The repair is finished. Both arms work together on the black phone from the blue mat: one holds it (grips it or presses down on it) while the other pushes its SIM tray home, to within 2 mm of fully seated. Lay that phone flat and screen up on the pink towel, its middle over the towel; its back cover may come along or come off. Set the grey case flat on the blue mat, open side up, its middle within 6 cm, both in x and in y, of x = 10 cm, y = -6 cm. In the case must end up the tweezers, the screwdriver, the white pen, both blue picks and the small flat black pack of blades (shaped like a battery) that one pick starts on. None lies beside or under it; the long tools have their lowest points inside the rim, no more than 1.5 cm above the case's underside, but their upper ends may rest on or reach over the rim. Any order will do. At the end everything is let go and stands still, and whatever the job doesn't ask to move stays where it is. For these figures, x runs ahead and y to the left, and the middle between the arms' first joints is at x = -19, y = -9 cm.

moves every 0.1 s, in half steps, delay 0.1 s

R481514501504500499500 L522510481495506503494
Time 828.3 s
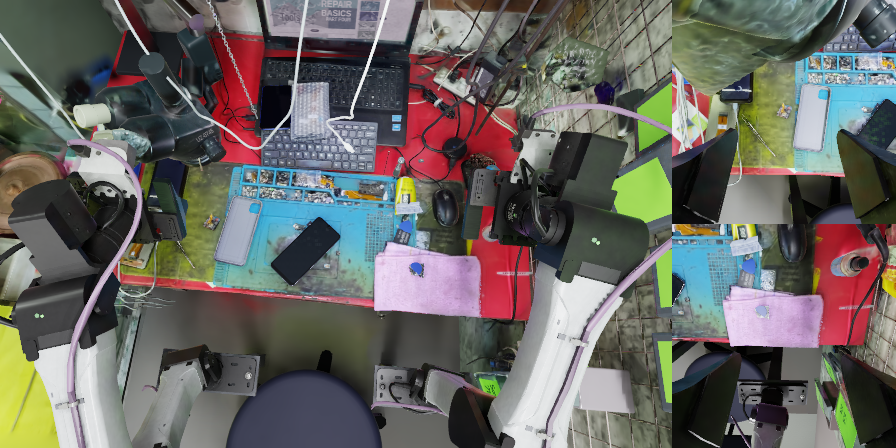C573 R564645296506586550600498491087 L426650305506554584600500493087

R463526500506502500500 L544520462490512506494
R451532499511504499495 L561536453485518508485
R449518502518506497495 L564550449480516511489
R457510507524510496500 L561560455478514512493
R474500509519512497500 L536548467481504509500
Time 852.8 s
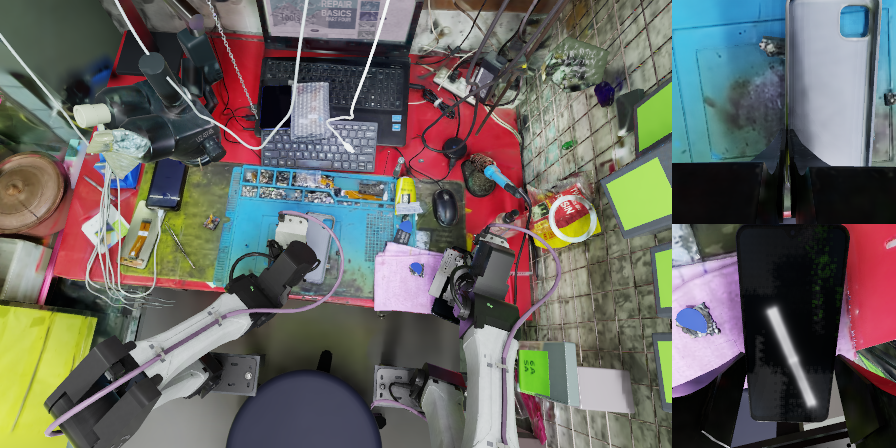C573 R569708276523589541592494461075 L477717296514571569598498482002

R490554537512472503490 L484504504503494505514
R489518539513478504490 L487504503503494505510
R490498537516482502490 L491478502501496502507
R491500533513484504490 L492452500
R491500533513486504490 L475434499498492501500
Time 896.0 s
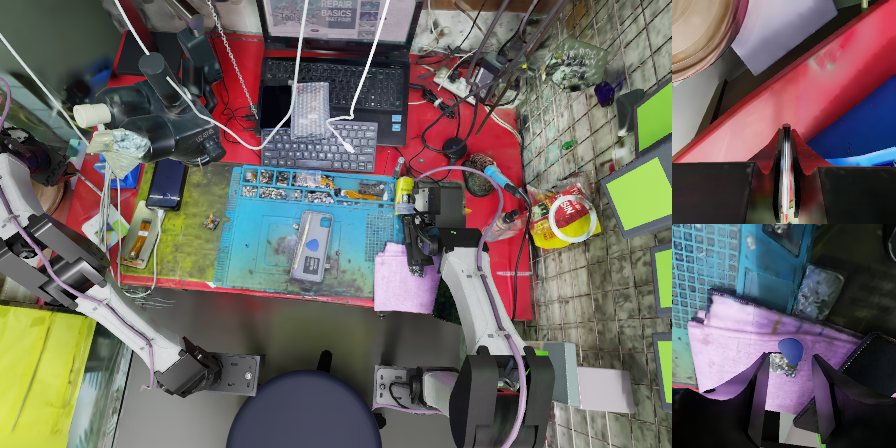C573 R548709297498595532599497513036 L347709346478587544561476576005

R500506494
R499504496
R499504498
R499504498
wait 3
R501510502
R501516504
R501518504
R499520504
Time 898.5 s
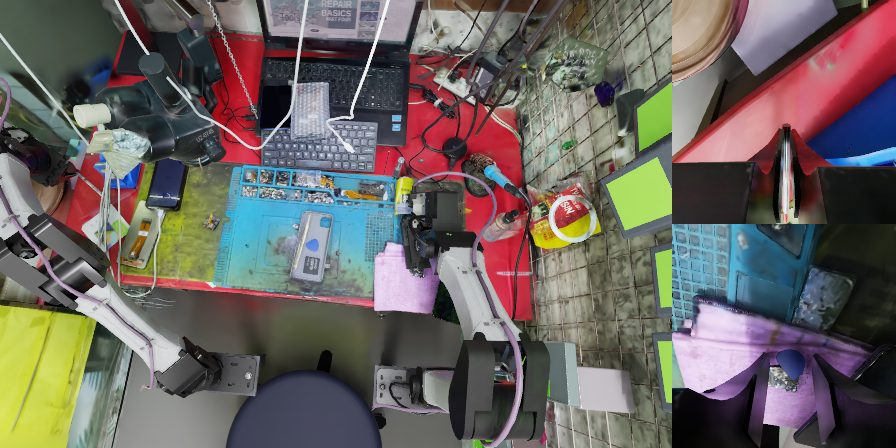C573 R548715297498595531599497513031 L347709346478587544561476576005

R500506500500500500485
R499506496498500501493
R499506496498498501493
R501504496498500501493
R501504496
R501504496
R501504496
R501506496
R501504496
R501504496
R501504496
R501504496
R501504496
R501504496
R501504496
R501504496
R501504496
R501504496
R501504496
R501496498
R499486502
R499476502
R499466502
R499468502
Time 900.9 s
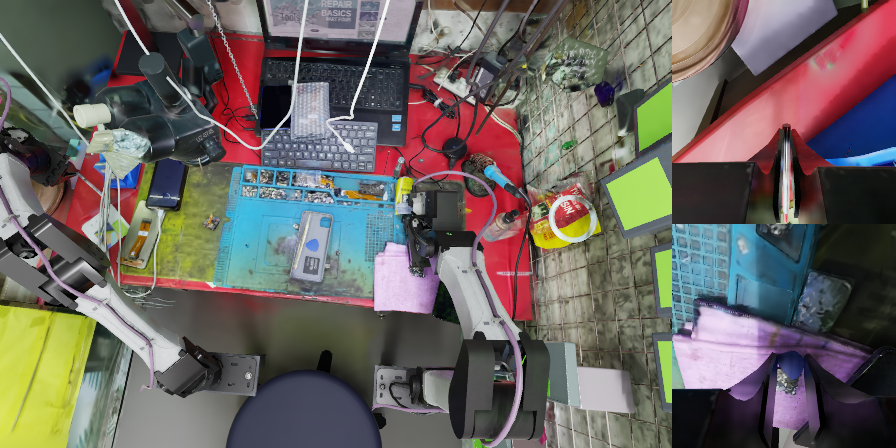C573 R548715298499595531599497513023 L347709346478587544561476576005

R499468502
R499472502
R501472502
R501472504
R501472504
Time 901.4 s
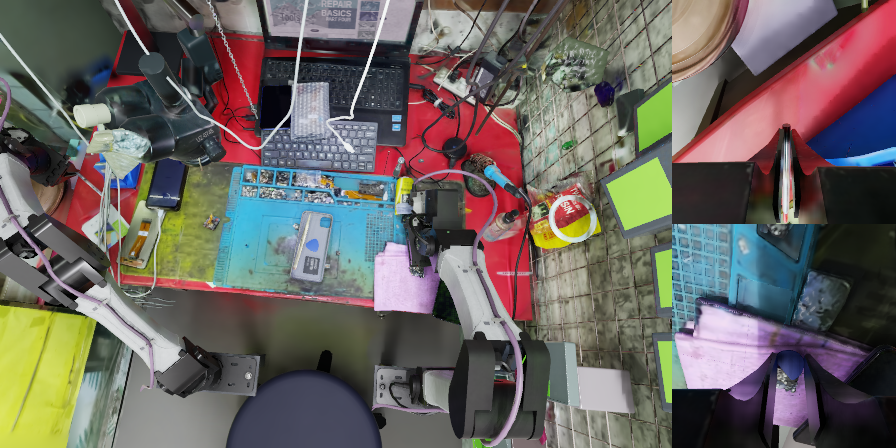C573 R548714298499595531599497513023 L347709346478587544561476576005

R501476502
R501484498
R499490496
R499492498
R499492504
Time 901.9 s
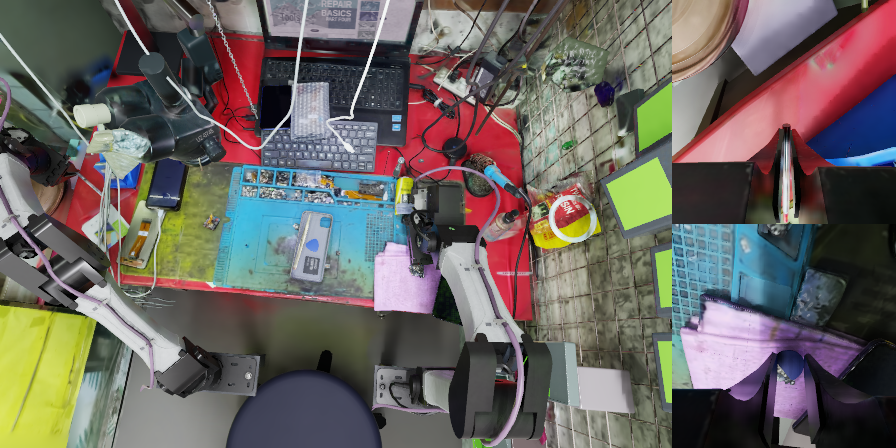C573 R548712298499596529599498513023 L347709346478587544561476576006

R498492506
R500494506
R499496504
R499498504
hold
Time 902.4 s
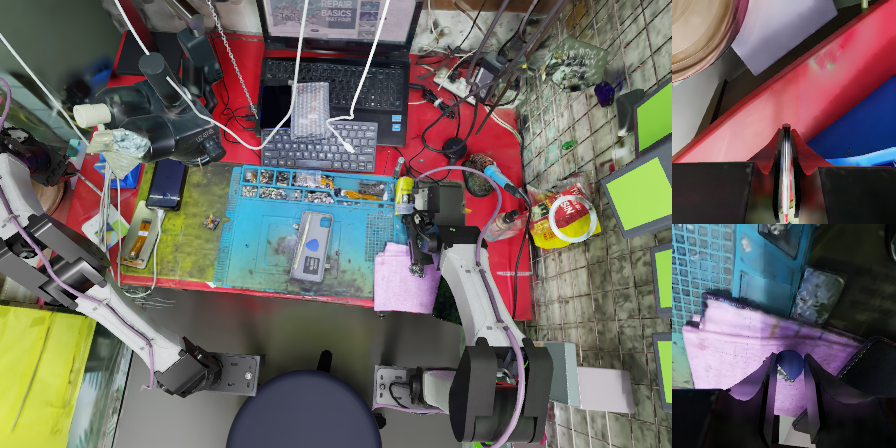C573 R548711298499595530599497512023 L347709346478587544561476576006

hold
R493476502
R489452501
R461458506504498501490
R433478502506500502490
R418502496502500501490
R418514498502506499490 L489488489501506502495
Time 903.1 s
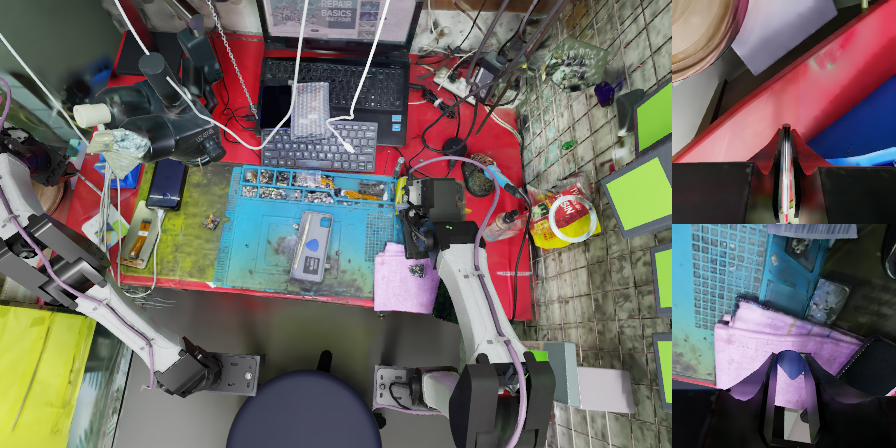C573 R539704300495594535599499517023 L347709346478587544561476576006

R424516506505510497490 L477478477503510503495
R426518512509512498490 L471468471503516503496
R426520521511512499490 L468448452505522505495
R423522528511514497490 L470430437504526507495
R422524532509514496490 L478414431504530507495
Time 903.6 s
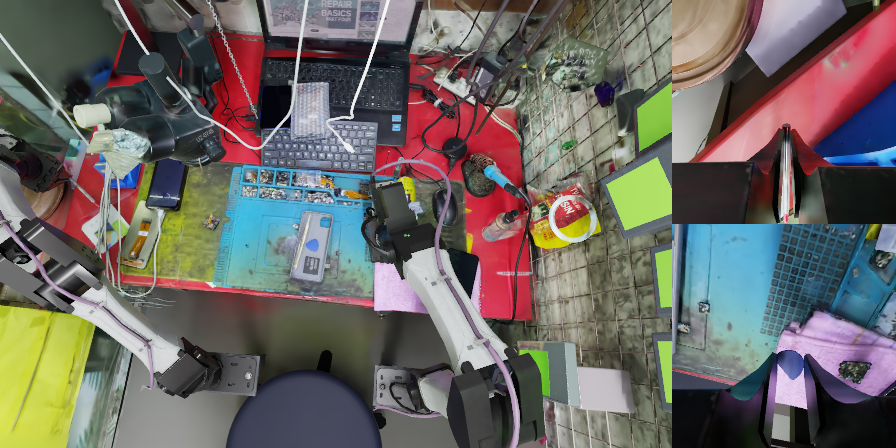C573 R522704299494593537598499518023 L342709340481587546566477572006

R448518531509512496490 L491414450506526508495
R448514537513512497490 L514402450506526508496
R442512538513512497490 L532400445506528508495
R424514543513510497490 L545400429505530505495
R438514535511508499490 L533418443503524503495
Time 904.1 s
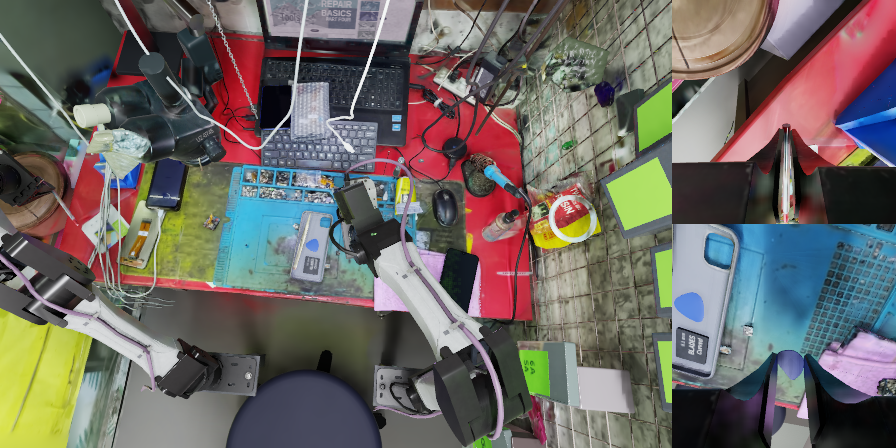C573 R509705303494591541599499517023 L342700330485586549575478562006

R444514536513510499490 L539430442501520502495
R444514538513512497490 L554442440499520502495
R427514544513510497490 L574442429498522499496
R438516535511508497490 L554438447501518502495
R448530529511508497490 L555436451505516505495
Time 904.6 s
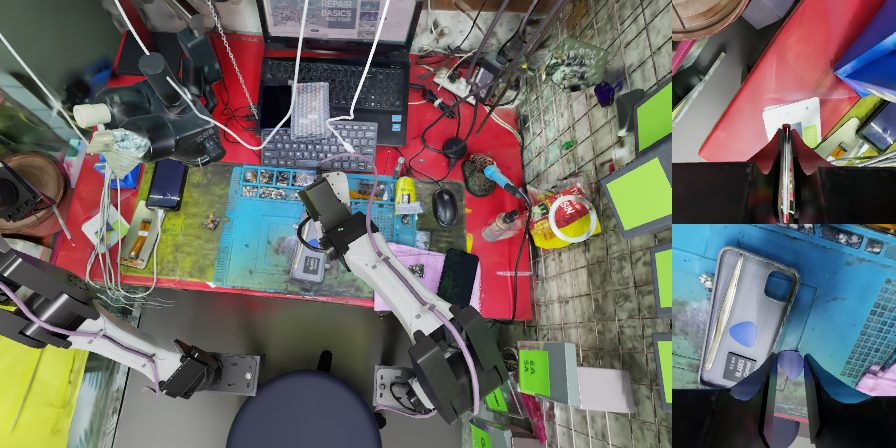C573 R496705308493589545599499516023 L350693319490587549581479555006

R452542524509510496490 L564448449503516503495
R441554525509510496490 L581458442502518501495
R452544524509508498490 L556456462503516503495
R471546521509508498490 L560460465505516505495
R488550521509508498490 L570468466505516504495
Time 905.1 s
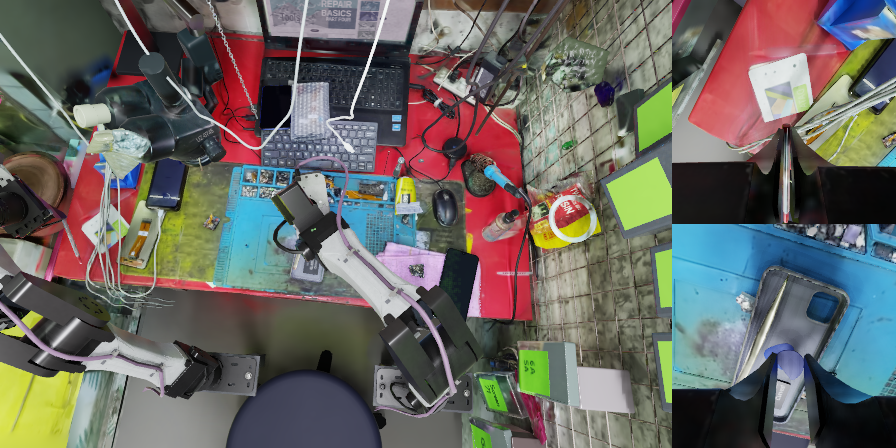C573 R488710309494588546599499516023 L360689311493587549585480549006

R493564519509508498490 L589476456505518504495
R499564512505506495490 L563468474509514507495
R511548505504506495490 L564468487512516508495
R519528505502506494490 L569476490512516508495
R525516507502506494490 L586486481511518505495
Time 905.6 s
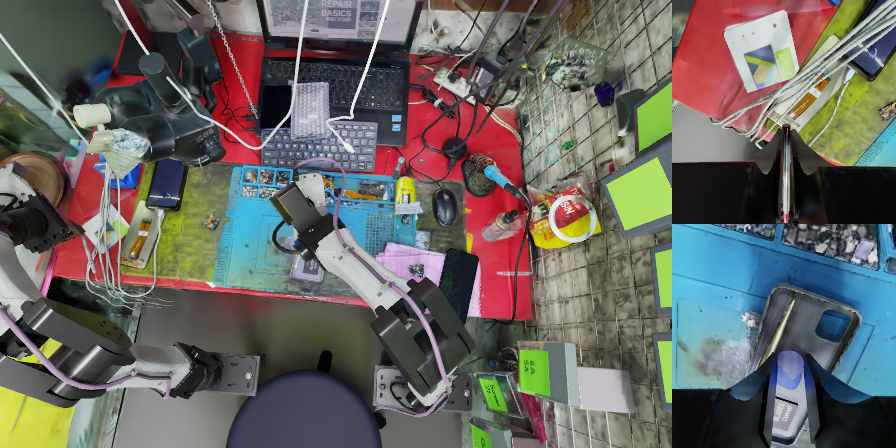C573 R487713311493587549599500515023 L374689303496588548587479545006

R522516502502504492490 L565480489510514507495
R520516502502504492490 L562480495512514508495
R517516499502504494490 L566488496512514508495
R515516498502502494490 L584498488511514505495
R515516498502502494490 L564490493511510505496
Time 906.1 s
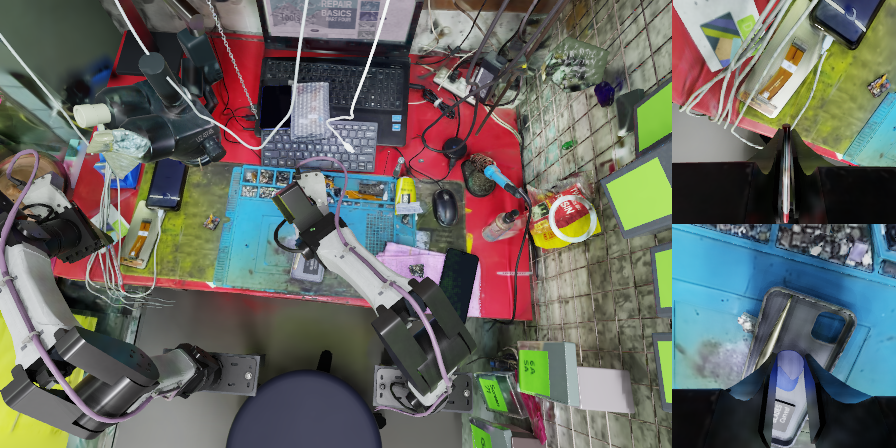C573 R488713311493587549599500514023 L389692298500587549591479537006

R515516498502502494490 L559488496513508506496
R513514499504502495490 L563494497513506504495
R510508503504502495490 L583502492512508503496
R507506504 L561494496510506503496
R507506504503502497514 L556492501511504505496
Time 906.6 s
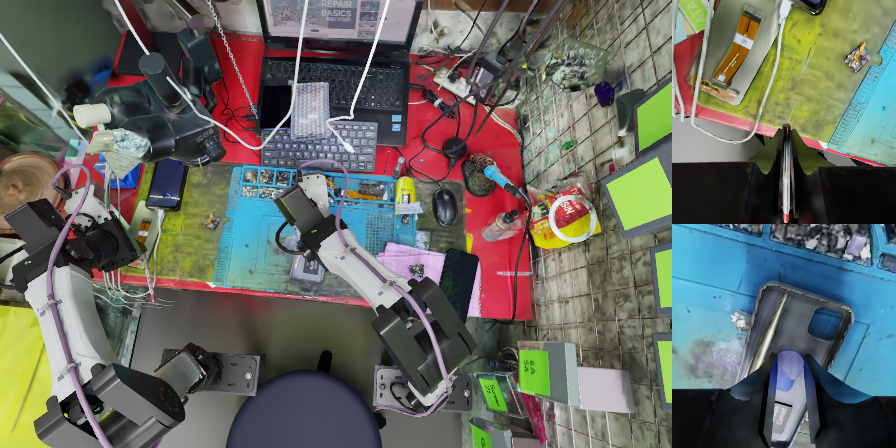C573 R489715311494587549599499513023 L404694295504585552593478529006

R507506504503502497510 L558498502509502505496
R505506504501502496507 L578508495507506506496
R497506503 L555500497507502506496
R497488503 L551498504509500507496
R498470501 L554500509508500508495
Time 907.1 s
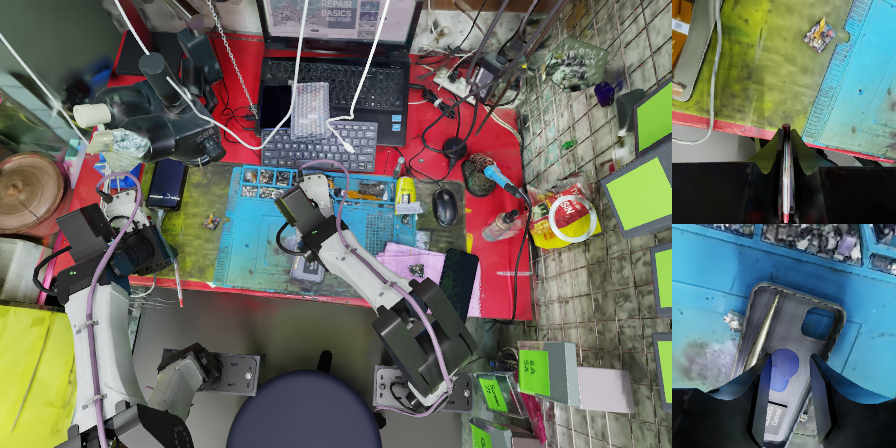C573 R490715311496587550599497513033 L417697294506584554595478523006

R499452502 L573506508506504508496
R499452502 L550498506507500506496
R505442504505500504500 L544496512507496506496
R515436504509498505500 L551498518506498508496
R523426506513498506500 L571504520506502508496
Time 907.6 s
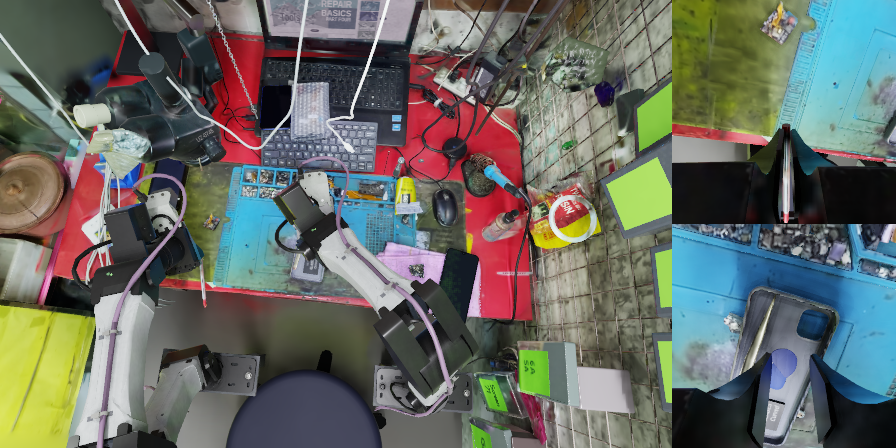C573 R491710312497585552599496511033 L431700295509584553597480514006

R520442502509498505500 L547500517507498506496
R527466499512496503500 L542502522506494508496
R535484502516494502500 L548504528506496508496
R544486506522494504500 L570510532504502509496
R525474515523496506500 L548502530504498507496
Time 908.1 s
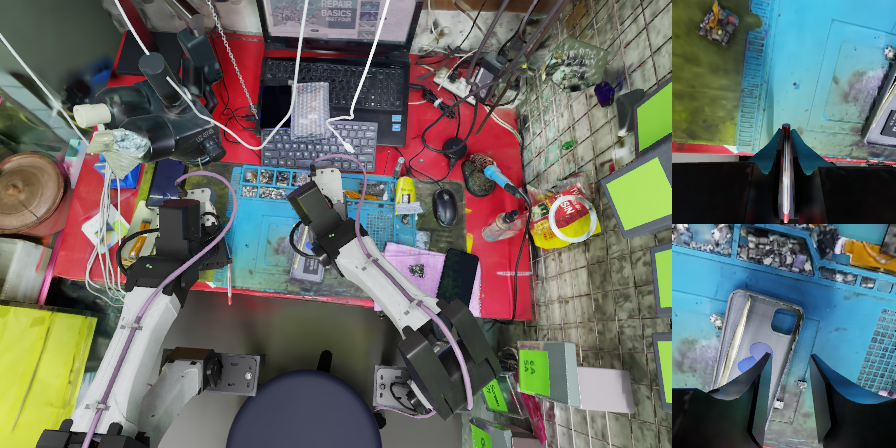C573 R499707312498581558599495510033 L446703297512586550598483506006

R515464527528494510500 L544496537507496506496
R514464533530494511500 L550486550510498507495
R527470530530494511500 L571482559510504507496
R517468528526494510500 L555476555513502504495
R510466530528494510500 L553476556513500504496
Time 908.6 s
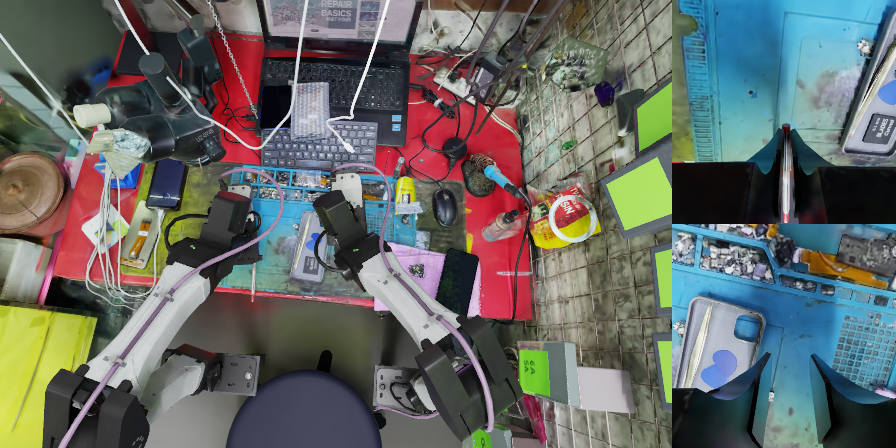C573 R508707315498573568599495509033 L459708300511588546599488499006

R507464533530492511500 L560478554511502505496
R517468534533494509500 L579482560509508507496
R510466530526494510500 L560480552512504503495
R505462533526492510504 L557482549512502503495
R505460535530492511500 L561484550509504505495
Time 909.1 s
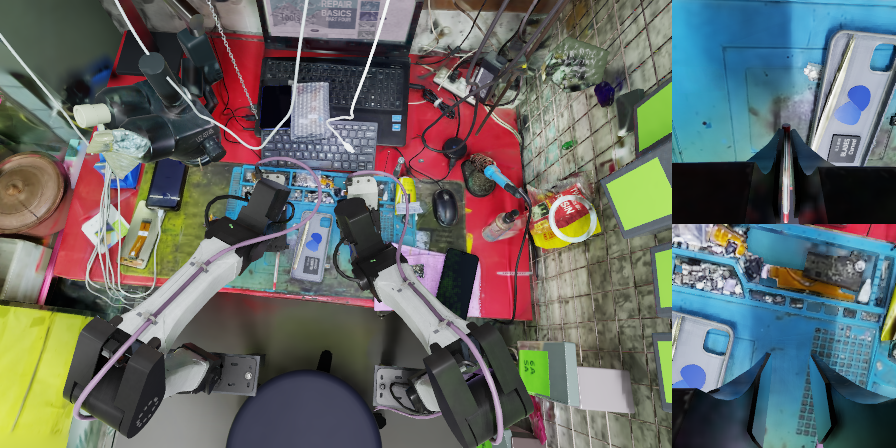C573 R513707317498565576600495507033 L469709305512589544599490493006

R514464533532492511500 L580486556507508506496
R503466526526490511500 L560484546507504504496
R498462531528488512500 L554494536507504504496
R496458536532486513500 L557504535505504505496
R503462534532486511500 L568512538504504507496
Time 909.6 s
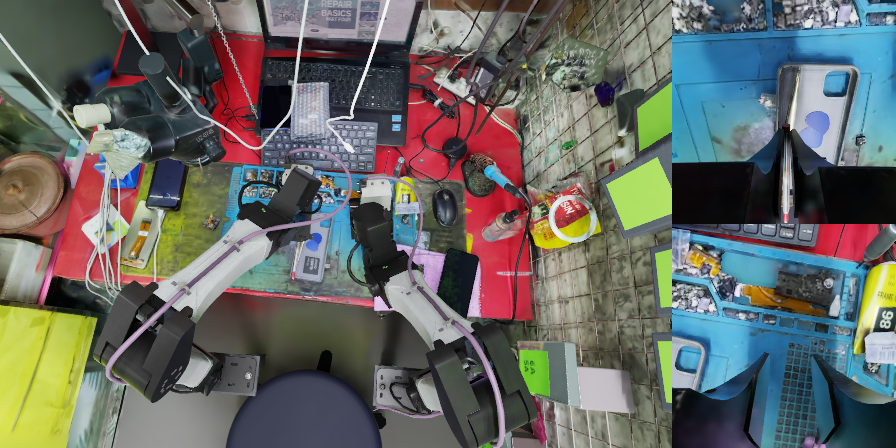C573 R520707321499554584600495505036 L483712311513590543599493486006

R510464538534488512500 L553528532507502506496
R511462543539486511500 L526538524508498502496
R514466546540486511500 L502516521510496501495
R515472544541484509500 L490500520508496500495
R512472545541484509500 L486500513505496504495
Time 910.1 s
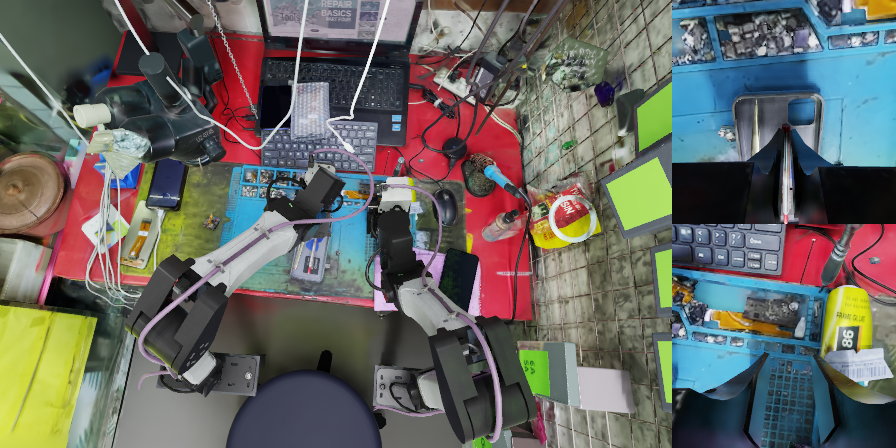C573 R530707325501540592600496501036 L490717314514589543598493482006

R508466546542482508500 L488500507503496505495
R505462549543482508500 L488498507503496505496
R502460546542482508500 L488498507503496505496
R495460540536482506500 L488498507503496505496
R485460537530482504500 L488498507503496505514
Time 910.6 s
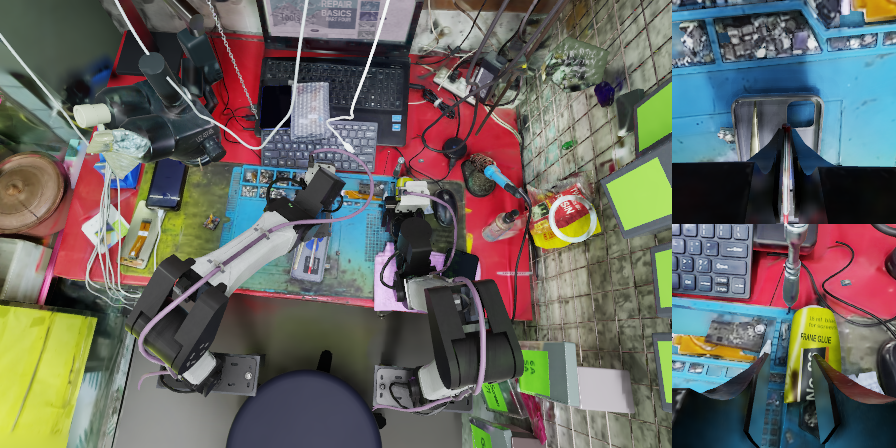C573 R538709331501524597600498500036 L490717314514589543598493483006

R478464535526482503500 L488500507503496505510
R476472533520482503505 L490498506503498505507
R478474535518484503500 L493500504
R479474538516484502500 L496500501
R480474540516486502500
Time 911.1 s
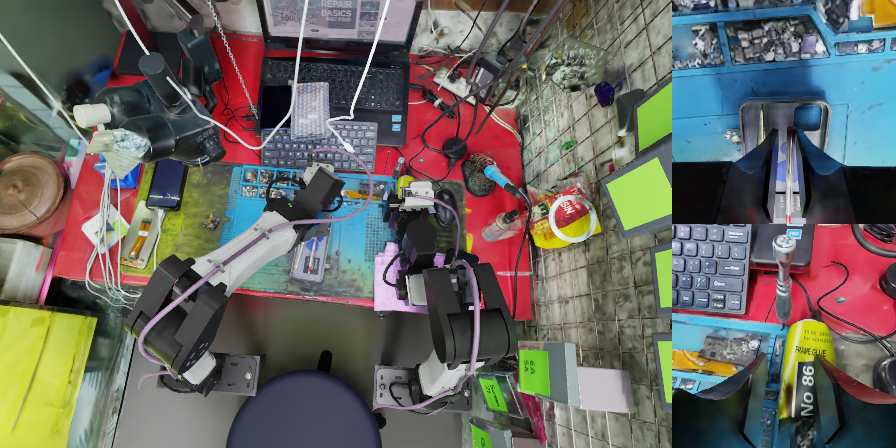C573 R539708334499517599600499501040 L489717315511589545599495484015

R479476538514486502500
R479478529512486501500
R476478525510484501500
R478478521510484501500
R478480521510486501500
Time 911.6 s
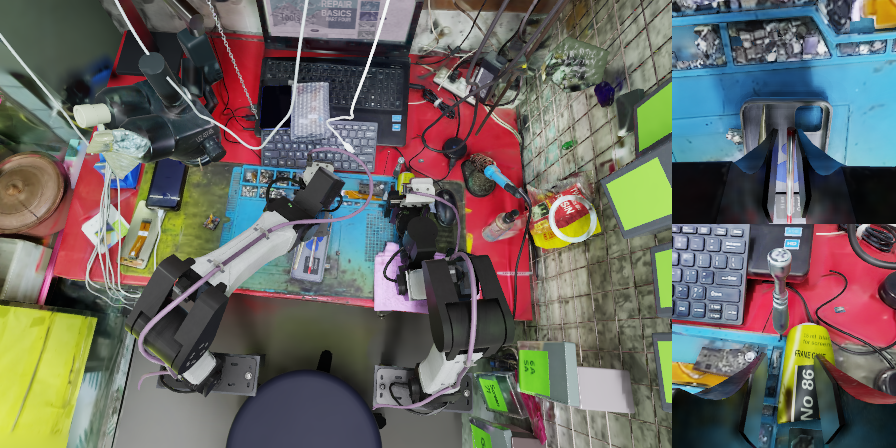C573 R539708336499515599600499501040 L489717315511589545599496484015

R476480520510486503500
R476478520508486502500
R479480517508488502500
R485486510506490502500
R491494504502494501500
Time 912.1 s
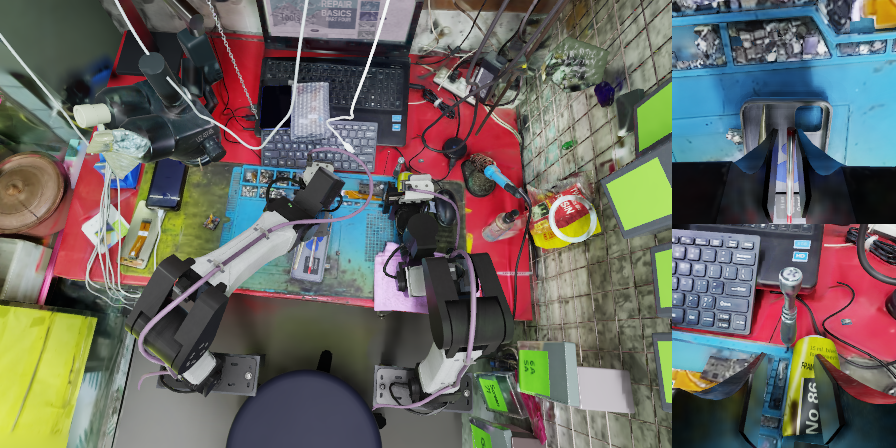C573 R537706338494511599600500506040 L489717315511589545599496484015

R496498501
hold
hold
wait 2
R502500515 L500474500
R502500532 L500446500
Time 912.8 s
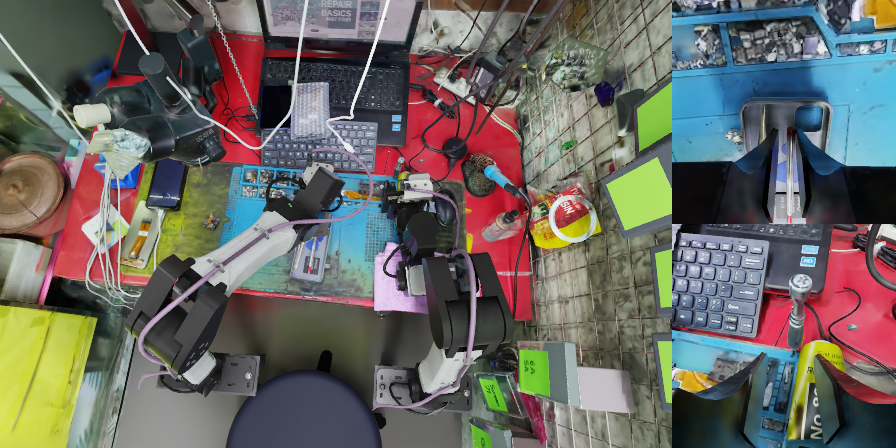C573 R536705339492510599600500508040 L489717315511589545599496484015

R501504540 L476432489500500500508
R500518537494500498500 L458418486503498497508
R500528523490500499500 L456422486505498495505
R500530508490500499500 L445446472503500497512
R501526498490500499500 L435476457498502501512
